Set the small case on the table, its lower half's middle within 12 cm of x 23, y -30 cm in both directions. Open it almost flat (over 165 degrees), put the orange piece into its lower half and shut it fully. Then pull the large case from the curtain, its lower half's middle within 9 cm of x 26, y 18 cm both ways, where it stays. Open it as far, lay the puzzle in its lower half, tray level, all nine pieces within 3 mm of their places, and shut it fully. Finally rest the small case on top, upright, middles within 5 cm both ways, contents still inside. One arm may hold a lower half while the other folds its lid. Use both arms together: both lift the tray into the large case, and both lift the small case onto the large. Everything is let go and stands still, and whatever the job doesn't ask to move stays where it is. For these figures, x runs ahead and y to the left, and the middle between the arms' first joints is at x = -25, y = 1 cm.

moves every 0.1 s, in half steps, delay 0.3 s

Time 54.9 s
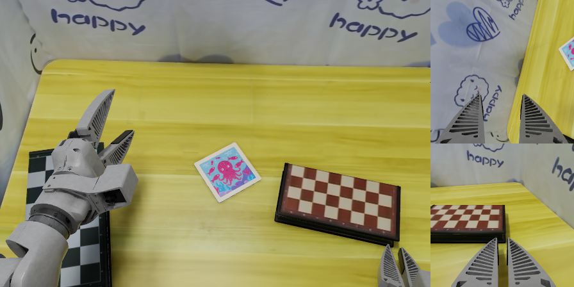C561 R584708313517558580598499480018e569616169 L453661360519532593524590464081e367617242

hold
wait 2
R494484502498498502500
R488470505498496506500
R470450509497494514500
R456438512493492520500
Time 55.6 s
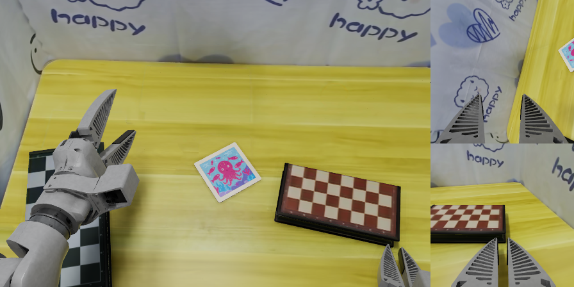C561 R584708314516558580598499480018e569615169 L454661360520532593524590464081e367617242

R439452521491488520500
R429474523491486520500
R427488531493488520500
R428490539495488520500
R432490541497488520500
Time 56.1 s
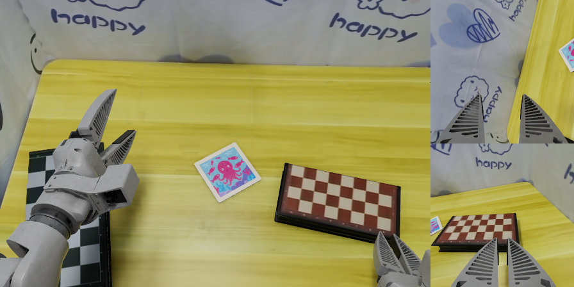C561 R575697317503563577598512486018e575611169 L454661360520532593524590464081e367617242

R432490541497488520500e516552539
R430490541495488520500e514558545
R432490543495490518500
R436490545497490518500
R434492541495488518500
